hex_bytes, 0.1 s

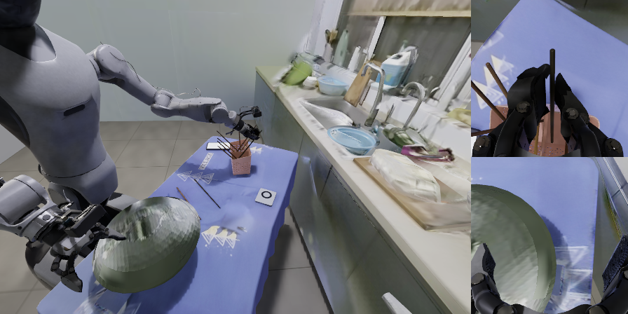R -303 483 252, 76 61 -23, -27 -3 -96, 121. L 111 515 920, 75 63 18, 18 5 -98, 4. Camera 706, 0 57 82, 100 0 0

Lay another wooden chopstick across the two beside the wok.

8008008008008008000008DF7FB7C38027F3802FFF
